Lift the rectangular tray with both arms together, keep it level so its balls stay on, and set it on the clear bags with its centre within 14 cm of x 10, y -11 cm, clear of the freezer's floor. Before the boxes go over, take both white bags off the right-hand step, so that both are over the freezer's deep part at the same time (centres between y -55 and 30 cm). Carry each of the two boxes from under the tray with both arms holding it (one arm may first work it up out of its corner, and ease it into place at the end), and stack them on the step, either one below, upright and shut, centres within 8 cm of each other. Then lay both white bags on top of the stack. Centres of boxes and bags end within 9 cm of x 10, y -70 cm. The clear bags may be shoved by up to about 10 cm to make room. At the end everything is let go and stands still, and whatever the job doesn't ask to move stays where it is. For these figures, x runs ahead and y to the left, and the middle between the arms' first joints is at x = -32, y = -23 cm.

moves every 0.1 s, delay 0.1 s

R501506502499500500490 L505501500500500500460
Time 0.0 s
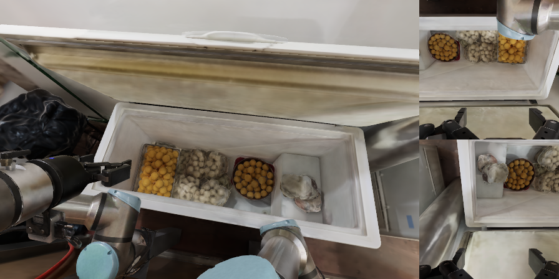C568 R620608277503589546401496514087 L433605276507588547401499516088

R501511503498500501490 L509502499500500500460
R502517505498500501490 L514503499500500501460
R502520506 L517503499
R502521507497500501500 L517503499500499501460
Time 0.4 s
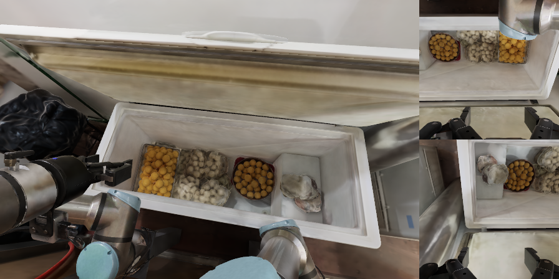C568 R621611277503589545401496514078 L435605276507588547401499516071

R501522507 L518503499500499501460
R501522507497500501500 L519504499500499501460
R501523507497500501500 L520504499500499501460
R501524507497500501500 L521504499500500501460
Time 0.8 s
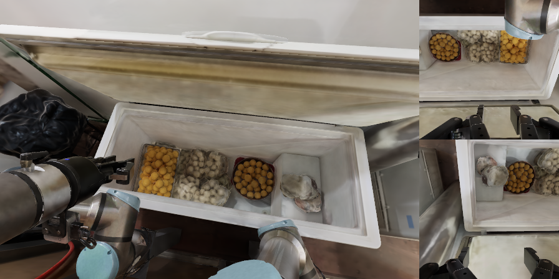C568 R621616279502590543401496514077 L439606276506588547401498516035

R501524507497500501500 L521504499500500501471
R501524507497500501500 L521504499500500501485
R501524507497500501500 L521505499500499501492
R502524507497500501500 L521505499
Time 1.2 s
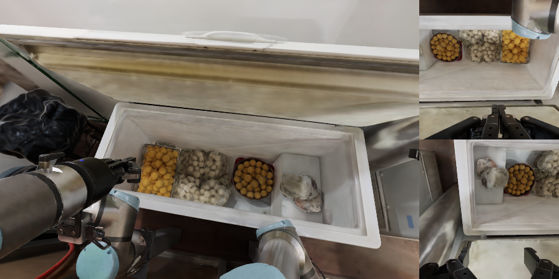C568 R621621281502591541401495515077 L444606276505588547401497516002

R501524507497500501500 L521505499
R500524507497500501500 L521506499499499501500
R498524507497500501500 L521506500
R498524507497500502500 L521506500
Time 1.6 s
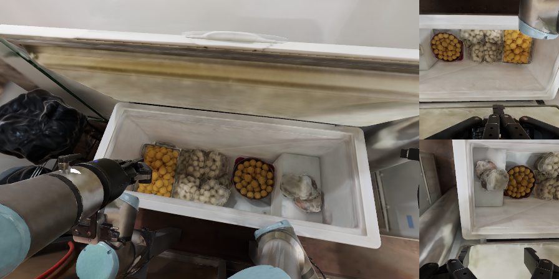C568 R621627282501592539401495515077 L449608275504588547401497515001

R497524507497500502500 L521507501499500502499
R497524507496500502500 L521507501
R497524507496500501500 L521507501
R497523506497500501500 L521507500
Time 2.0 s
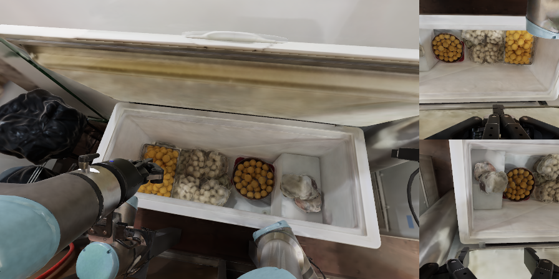C568 R621633284499593536401494515077 L454609276503589546401496515001

R496523506497500501500 L520508501500499502499
R495523506497499502500 L520509502
R494523506497499502500 L519510503
R494524506497499502500 L519511504499499502499
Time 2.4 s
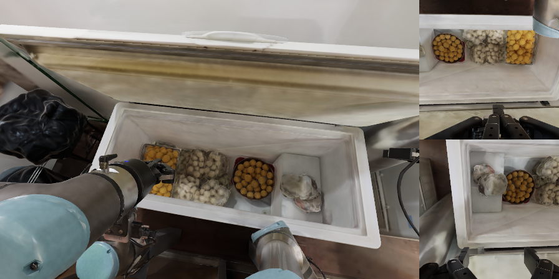C568 R620638285498594534401493515077 L459611276502589546401495515001

R493524506497500502500 L518511504
R493524505497500502500 L518511505
R493523505497500502500 L518511505498499501499
R493523505497500502500 L518511505
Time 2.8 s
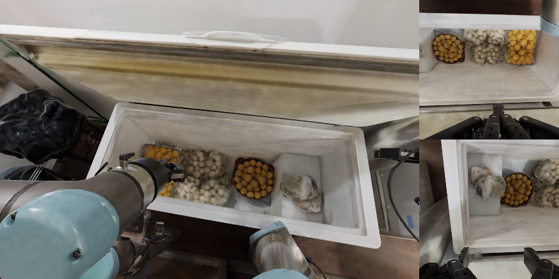C568 R618644287496595531401492515077 L463613277501589545401493514001

R492522505497500502500 L517513505498499502499
R490522505497500502500 L515514506
R489522505 L514515507
R489522505498500502500 L513515508
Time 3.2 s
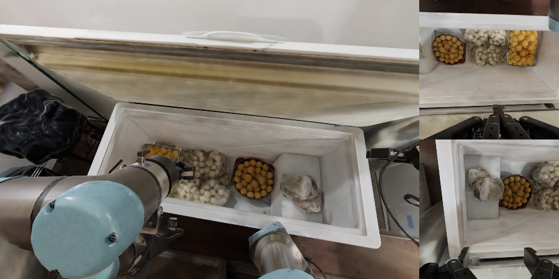C568 R616650288495596529402490515077 L467616278499590544401493513001

R489522505498500502500 L513516508499500502499
R489522504497499502500 L513516509498500502499
R488522504497499502500 L513516509
R488522504497499502500 L512516509
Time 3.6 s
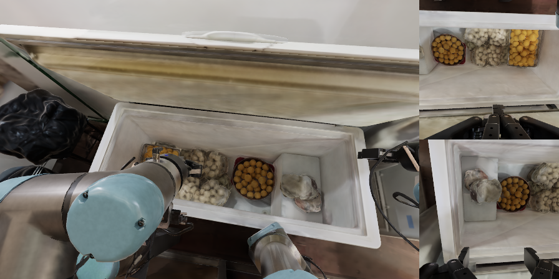C568 R614655289493596527402489515077 L470620280498590543401491513001

R488521504498500502500 L511516509498499502499
R487521504498500502500 L509517510
R486521504 L508517510
R486521504498500502500 L507518511498499501499
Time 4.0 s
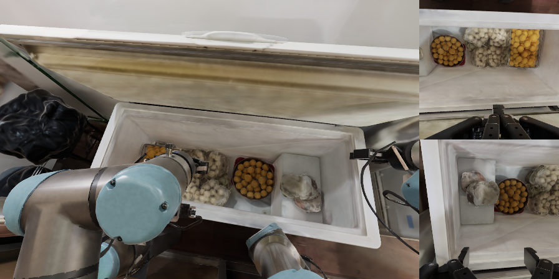C568 R611660290492596525402488515077 L473623282497591542401490513001

R485520503497500502500 L506518511498499501499
R485520503497500502500 L506518511497499502499
R485520503497499502500 L506518511498500502499
R486520503498499502500 L506518511498500502499
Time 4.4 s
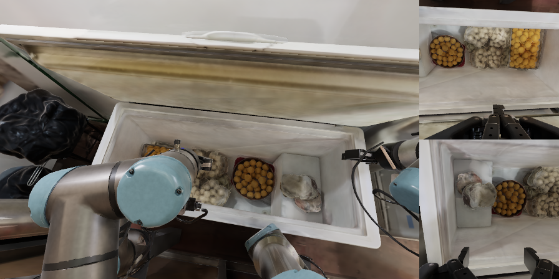C568 R607665291490597523402486515077 L475627284495591540401489513001

R486520503498499502500 L504518512
R486520504498500502500 L503518512498499501499
R485520504498500502500 L502519512498499501499
R485520504498500502500 L502519512497499501499
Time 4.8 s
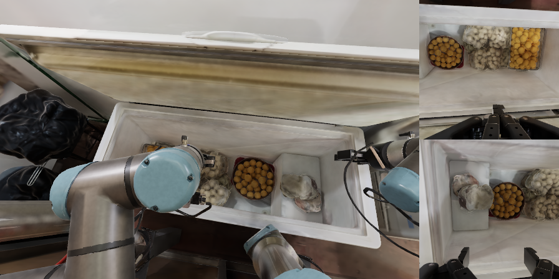C568 R604670291488597521402485515077 L476632287494592539401488513001

R485520503498500502500 L501519512497499501499
R485520503498500502500 L501519512
R485520503497500503500 L501518512498500502499
R485520503497500503500 L501518512
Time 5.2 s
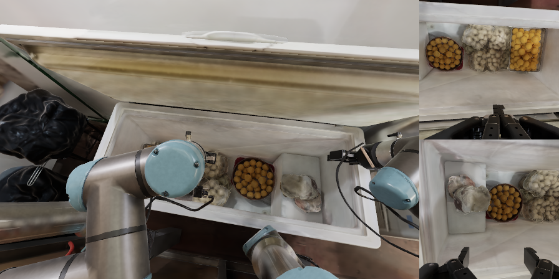C568 R600674292486597519403483515077 L476636290493593537401488512001

R485520504498499503500 L500518512498499502499
R485519504498499502500 L499518512
R485519504498499502500 L498519512497498501499
R484519504 L498519512497498501499
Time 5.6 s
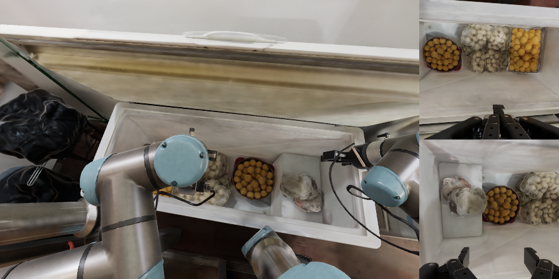C568 R597679293484597517403482515077 L476640293492593536402487512001

R484519504498500502500 L498519512497498501499
R484520504498500503500 L497519512498498501499
R484520504498500503500 L497519512
R484519504498500503500 L497519511498498501499
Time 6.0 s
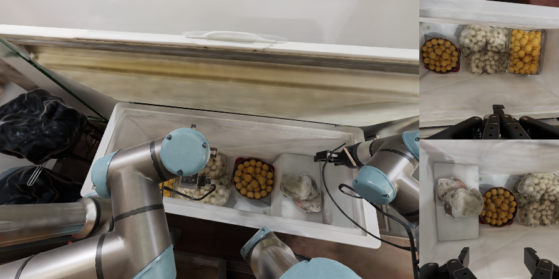C568 R593684294482597516403480515077 L476645296490594533402486511001

R484519504498500503500 L496519511498498501499
R484519504499500503500 L495519510498498501499
R484519504 L494519510498497501499
R483518504499499503500 L493519510498497501499
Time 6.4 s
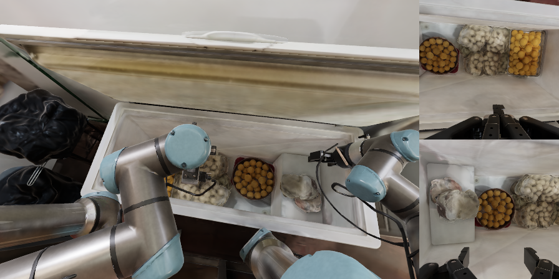C568 R589688295480597514404478515077 L475649298489594532401486509001

R483518504 L493519510498497501499
R483518505499499503500 L493518510498497501499
R483518505498500503500 L493518510498497501499
R484518505498500503500 L493518510498497501499
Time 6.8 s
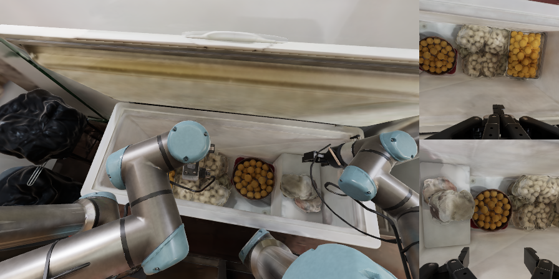C568 R585693296478597513404476515077 L473653301488595530401485507001

R483518505499500503500 L492518509498496501499
R483518505 L491518509498496501499
R483518505499500503500 L489518508498495501499
R483518505499500503500 L489518508498495501499
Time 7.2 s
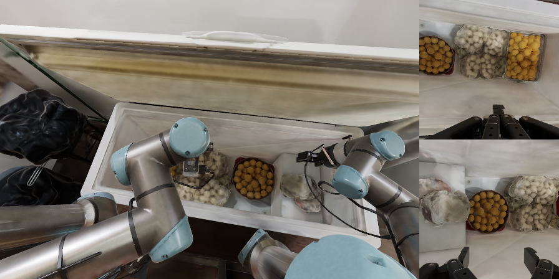C568 R581697297476596512405474515077 L471657303486595528401484505001

R483518505499500503500 L488518508498495500499
R482518505499499503500 L488518508498495500499
R482518505499499503500 L488517508498495500499
R482517505499499503500 L488517508498495501499
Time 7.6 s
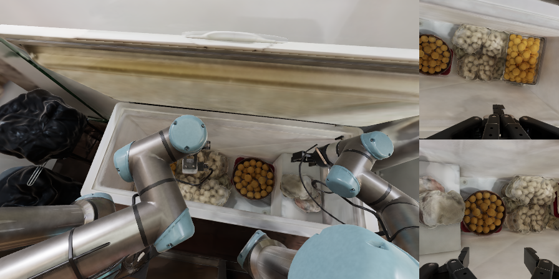C568 R577701298473596511405472515077 L469662305485595526401484501001

R482517505499500503500 L488517507498495501499
R482517505500500503500 L487516506498494501499
R482517505500500503500 L486516506498494500499
R482517505500500503500 L485516505498494500499
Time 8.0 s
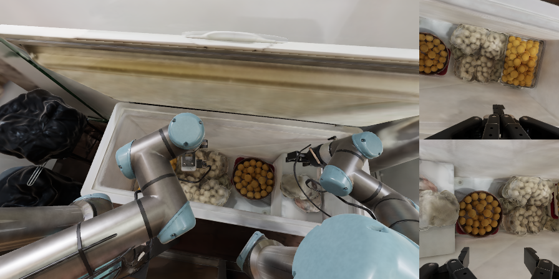C568 R573705299471595511406469515077 L466665306483596524401483497001

R482517505500500503500 L485516505498494500499
R482517506500500503500 L485516505498494500499
R482517506499500504500 L485516505498494500499
R482517506499500504500 L485515505498494501499
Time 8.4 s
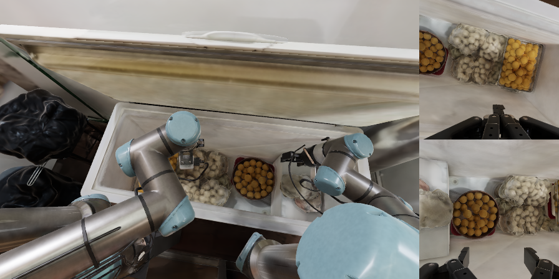C568 R569709300468594511407467515077 L462669307482596521402483492001

R482516506500499504500 L485515505499494501499
R482516506500499503500 L484515504499493501499
R482516506500499503500 L483514504499493500499
R481516506500500503500 L483514504499493500499
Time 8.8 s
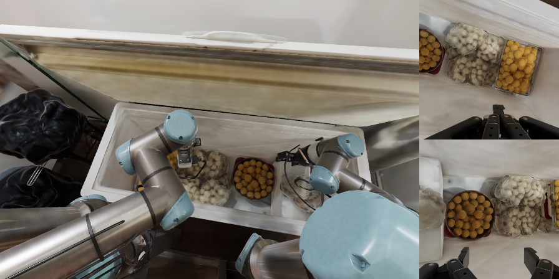C568 R565713302465593510408464515077 L459672309480596519402483488001

R481516506500500504500 L483514504499493500499
R481516506500500504500 L483514504498493500499
R481516506500500504500 L483514503498493500499
R481515506500500504500 L483514503498493500499
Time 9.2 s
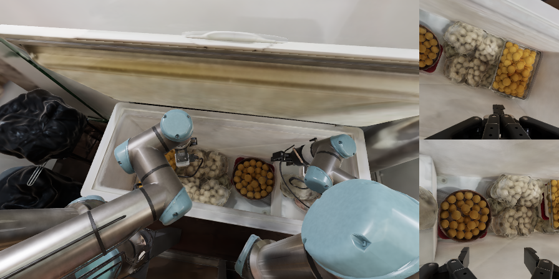C568 R560717303463592510409462514077 L455676309479596517403482482001

R481515506500500503500 L483514503499493500499
R481515506500500503500 L483514503499493500499
R481515506501500503500 L482513503499493500499
R481515506501500504500 L482513503499493500499
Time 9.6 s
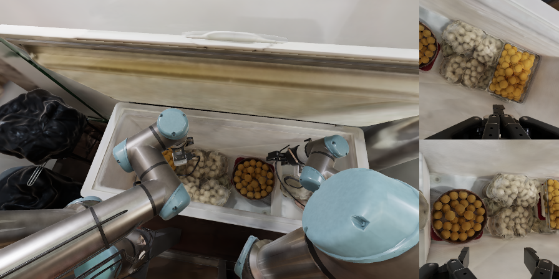C568 R556721305460591510410459514077 L451679310478597515404482477001

R481515506501500504500 L482513503499493500499
R481515506501500504500 L482514503499493500499
R480515507501500504500 L483514503499493500499
R481515507500500504500 L483514503498493500499
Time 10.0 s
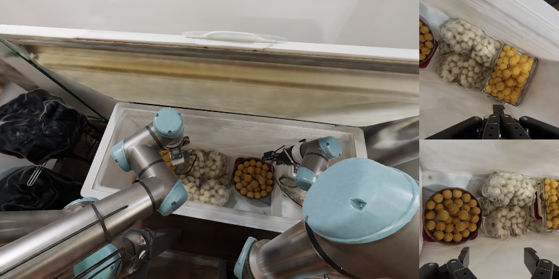C568 R551724306457590511411456514077 L446682311478597513406482472001

R480515507500500504500 L483513503498493500499
R481515507500500504500 L483513503498493500499
R481515507501500504500 L482513503499493501499
R481515507501499504500 L482514503499493501499
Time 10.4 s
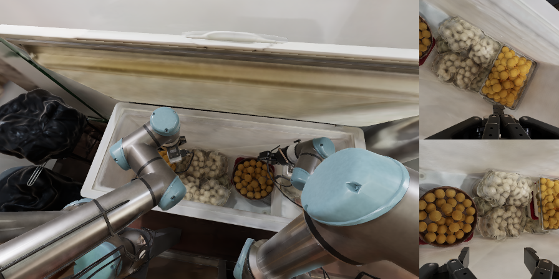C568 R547728308454588511413453514077 L442685312477597510408482466001

R481515507501499504500 L482514503499493501499
R481514507501499503500 L482514503499493500499
R481514507501500503500 L482514503499493500499
R481514507501500503500 L483513503499494500499
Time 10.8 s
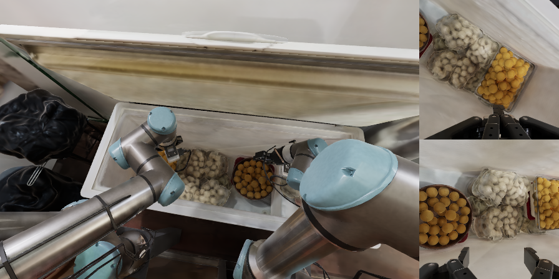C568 R542732309452587511414450513077 L438688312476597508410481461001

R481514507501500504500 L483513503499494500499
R481514508501500504500 L483513502498494500499
R481515508501500504500 L483514502498493500499
R481515508501500504500 L483514502498493500499
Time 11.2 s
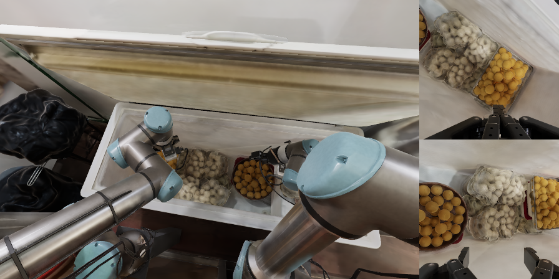C568 R538735311449585511416448513077 L434691313476597506412480457001

R481515507501500504500 L483514502499493500499
R481515507501500504500 L483514502499493500499
R480514507501500504500 L483514503499493500499
R481514507500500504500 L484514503499493500499
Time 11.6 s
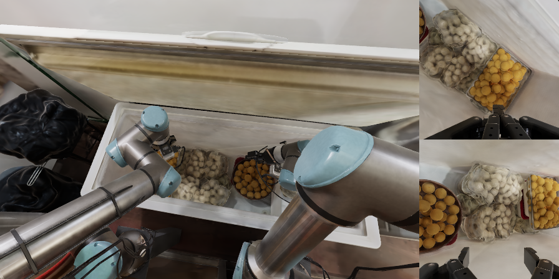C568 R533739312446583512417445513077 L430694313475597503414480452001

R481514507500500504500 L484514502499494500499
R481514507500500503500 L484514502499494500499
R481515507501500503500 L484514502499494501499
R481515508501500503500 L484514502499494501499
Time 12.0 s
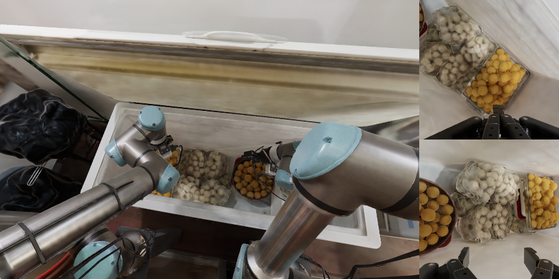C568 R528742314444582512419442512077 L426697314475597501417480448001

R480515508501500504500 L484514502499494501499
R480515508501500504500 L484514502499493500499
R480515507501500504500 L484515502498493500499
R481514507501500504500 L484515501498493500499
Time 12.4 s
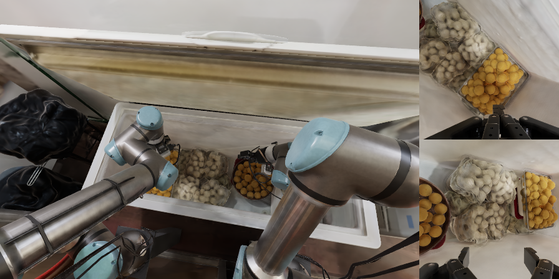C568 R524746315441580513421440512077 L423701314475597499420479444001

R481514507501500504500 L485515501498494500499
R481514507501499504500 L485515501499494500499
R481514507501499504500 L485515501499494500499
R480514507501499504500 L485515501499494501499
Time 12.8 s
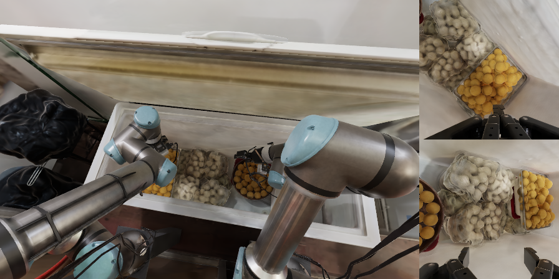C568 R519749317439578513423437511077 L419704315475597497423478440001

R480514507501500504500 L485515501499494501499
R480514507501500503500 L485515501499494501499
R480514507500500503500 L485515501499494501499
R481514507500500503500 L486514501499494500499
